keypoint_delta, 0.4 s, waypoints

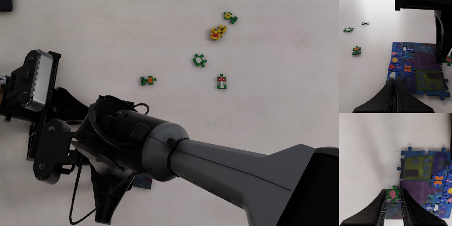R -30 808 174, 0 100 1, 17 -1 98, 18. L -73 820 259, 89 44 -9, -9 -2 -100, 1. Camera 831, 5 95 31, 100 -6 0

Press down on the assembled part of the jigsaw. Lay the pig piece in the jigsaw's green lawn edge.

R499506499502501502500501493 L500499499500502506500502497
